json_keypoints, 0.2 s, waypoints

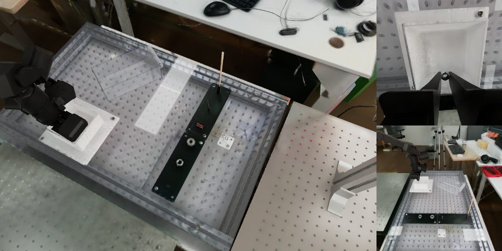R 339 248 56, 7 1 -100, 17 -99 0, 10. Camera 320 -219 685, 34 29 -89, 64 -77 0
{"arm": {"points": [330.7, 246.9, 175.6, 336.2, 263.0, 55.9, 341.3, 233.9, 55.9]}}

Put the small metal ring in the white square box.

{"arm": {"points": [330.8, 247.4, 163.8, 336.9, 258.9, 44.1, 340.4, 239.2, 44.0]}}
